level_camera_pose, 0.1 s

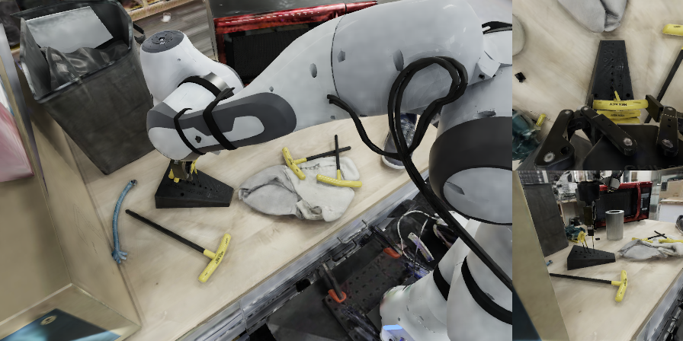R -153 632 438, -1 100 0, -24 0 -97, 79. Camera 760, 0 83 56, 100 0 0
R462658360499600500476500403079

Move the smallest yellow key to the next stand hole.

R462658359499600500476499403039
